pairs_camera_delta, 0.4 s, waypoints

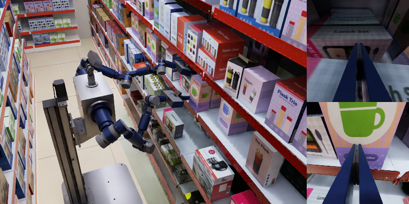R 235 -27 1839, 86 -4 51, 45 53 -72, 0. L 313 -223 2029, 84 18 51, 36 52 -77, 0. Base. Camera 1442, 0 -83 -56

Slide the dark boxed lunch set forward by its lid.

R: position x=+0 y=+0 z=+0 rotation rx=-0.1 ry=+0.0 rz=+0.0 | L: position x=-11 y=-6 z=+8 rotation rx=-0.4 ry=-0.9 rz=+0.6
